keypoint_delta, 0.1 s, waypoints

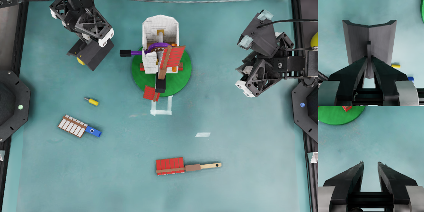R 197 659 248, -38 87 31, 60 -2 80, 20. L -201 676 329, -8 99 -12, 84 0 -54, 5. Camera 786, -2 98 22, 100 2 0

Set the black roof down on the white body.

R494506496506494535516481537 L516446502497499499502498490
